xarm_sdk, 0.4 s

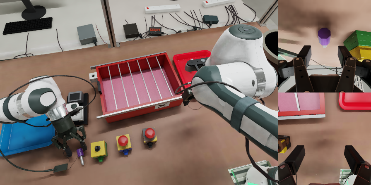R 366 -306 193, 0 0 -100, -2 -100 0, 82. L 303 254 49, -70 -13 -71, 18 -98 0, 56. Camera 143 -7 790, 47 -10 -88, -22 -98 -1
right.set_servo_cartesian([366.5, -306.4, 192.6, 179.9, 0.2, -1.0])
right.set_gripper_position(845)
left.set_servo_cartesian([303.1, 254.5, 49.0, 179.9, 45.0, 10.4])
left.set_gripper_position(572)

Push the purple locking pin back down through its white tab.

right.set_gripper_position(850)
left.set_servo_cartesian([303.2, 254.9, 30.6, 180.1, 45.1, 10.5])
left.set_gripper_position(568)
